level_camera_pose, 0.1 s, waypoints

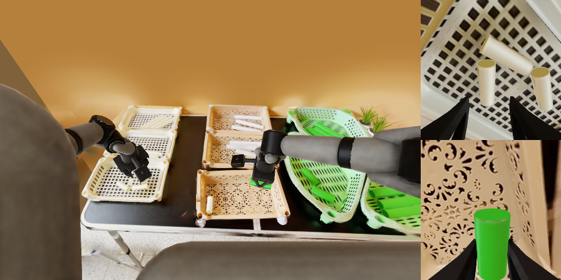R 178 631 408, 1 100 0, 25 -1 97, 29. L -266 631 447, -1 100 1, -77 0 -63, 40. Base. Camera 677, 0 72 70, 100 0 0
R545658352501600500525499597029 L433658362499600501423500437040 B500500500

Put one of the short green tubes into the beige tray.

R544662352500600499526501597023 L434663362498600500423499436041
